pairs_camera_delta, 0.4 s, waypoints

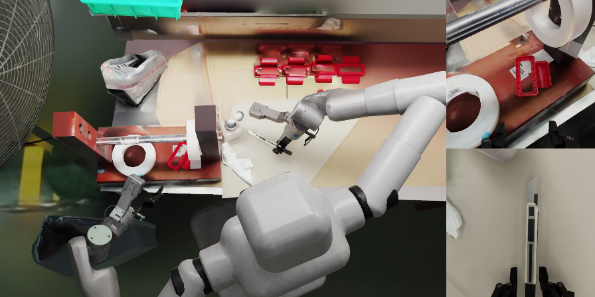R 184 -8 1396, -21 33 92, 46 -80 39, 27. L -214 110 1237, 39 -51 77, 86 49 -11, 55. Camera 1379, 0 -22 -98

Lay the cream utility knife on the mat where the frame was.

R: position x=+2 y=-2 z=-4 rotation rx=+0.2 ry=+0.4 rz=+0.0 grip=+33 | L: position x=+0 y=+0 z=+0 rotation rx=+0.0 ry=+0.1 rz=-0.1 grip=+1
